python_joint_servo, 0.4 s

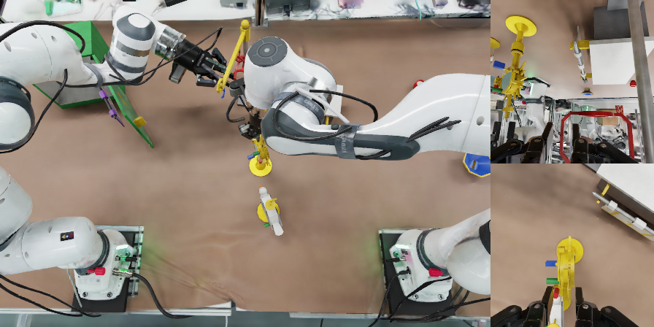R joints 40 10 20 -105 -5 114 42, 306 -7 277, -1 0 -100, 36 -93 0, 26. L joints 11 27 -35 -107 -61 113 -58, 497 92 277, -34 -86 -39, 93 -36 -3, 23. Camera -38 26 1051, 32 2 -95, 0 -100 -2
right.servo_j([0.706, 0.178, 0.353, -1.829, -0.090, 1.995, 0.735])
right.gripper.move(0.026)
left.servo_j([0.197, 0.473, -0.618, -1.859, -1.062, 1.966, -1.004])
left.gripper.move(0.023)

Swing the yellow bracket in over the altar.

left.servo_j([0.234, 0.446, -0.608, -1.850, -1.042, 1.903, -1.010])
left.gripper.move(0.022)
